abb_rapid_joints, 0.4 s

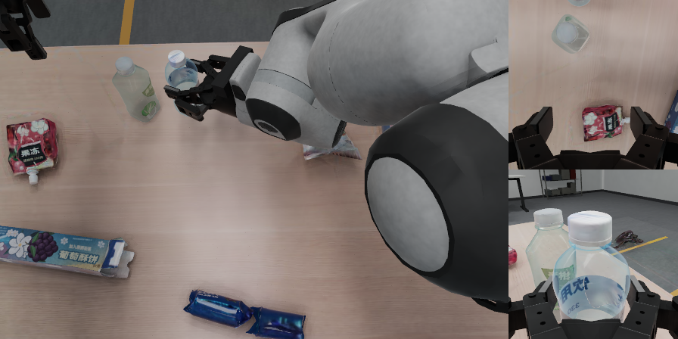R joints 14 37 9 -112 132 132 154, 632 120 110, 52 82 -26, 84 -54 -1, 60. L joints -4 6 8 -109 -1 115 45, 585 295 298, 0 -1 -100, -100 -9 0, 70. Camera 141 -1 772, 41 -1 -91, -4 -100 -1
T_ROB_R: MoveAbsJ [13.6,37.3,9.3,-111.6,132.4,132.3,154.3], vmax, fine, tool0;
T_ROB_R: g_MoveTo 60.1;
T_ROB_L: MoveAbsJ [-3.5,6.3,8.2,-109.1,-1.3,115.3,45.2], vmax, fine, tool0;
T_ROB_L: g_MoveTo 69.8;

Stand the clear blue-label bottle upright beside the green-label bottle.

T_ROB_R: MoveAbsJ [13.7,39.2,9.2,-110.5,132.3,131.9,153.6], vmax, fine, tool0;
T_ROB_R: g_MoveTo 20.6;
T_ROB_L: g_MoveTo 69.7;
